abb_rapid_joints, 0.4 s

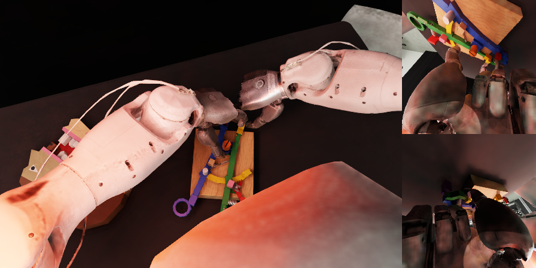R joints 84 -42 -24 71 -107 -16 30, 450 -160 52, -10 22 -97, -74 -67 -8, 15, tips -49 -81 194, -46 -102 194, -28 -77 96, -8 -81 89, 9 -88 81. L joints 89 -18 -19 76 -101 11 16, 413 -92 102, -20 -12 -97, 62 -79 -3, 79, tips -65 48 197, -64 141 198, -29 79 95, -10 81 92, 9 87 82. Camera 186 62 801, 34 -14 -93, -37 -93 0
T_ROB_R: MoveAbsJ [83.6,-41.6,-24.1,71.2,-107.3,-15.8,29.9], vmax, fine, tool0;
T_ROB_R: g_MoveTo 14.9;
T_ROB_R: Set_thumb [-49.1,-80.7,194.2];
T_ROB_R: Set_index [-45.9,-102.1,194.0];
T_ROB_R: Set_middle [-28.1,-76.8,96.2];
T_ROB_R: Set_ring [-8.0,-81.2,89.4];
T_ROB_R: Set_little [9.5,-88.5,80.7];
T_ROB_L: MoveAbsJ [89.1,-18.4,-18.9,75.7,-101.0,10.5,16.4], vmax, fine, tool0;
T_ROB_L: g_MoveTo 78.6;
T_ROB_L: Set_thumb [-64.9,48.0,196.8];
T_ROB_L: Set_index [-64.1,141.2,198.2];
T_ROB_L: Set_middle [-28.7,78.7,95.4];
T_ROB_L: Set_ring [-9.7,80.8,91.6];
T_ROB_L: Set_little [8.8,87.5,81.6];

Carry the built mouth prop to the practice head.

T_ROB_R: MoveAbsJ [85.1,-42.6,-23.7,70.6,-106.6,-14.9,32.1], vmax, fine, tool0;
T_ROB_R: g_MoveTo 17.2;
T_ROB_R: Set_thumb [-48.9,-81.0,194.1];
T_ROB_R: Set_middle [-28.0,-76.6,96.3];
T_ROB_L: g_MoveTo 80.4;
T_ROB_L: Set_thumb [-64.8,48.5,196.9];
T_ROB_L: Set_index [-63.7,140.5,198.3];
T_ROB_L: Set_middle [-28.7,78.7,95.3];
